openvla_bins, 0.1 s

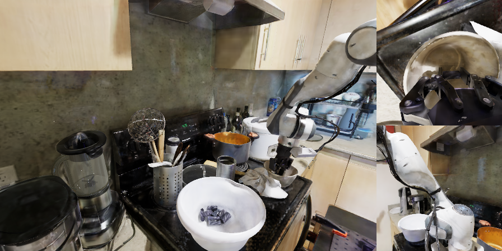R 442 246 945, -13 95 28, -90 0 -43, 39. Camera 548, 3 -95 -31

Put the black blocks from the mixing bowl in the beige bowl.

128 128 128 129 128 128 176
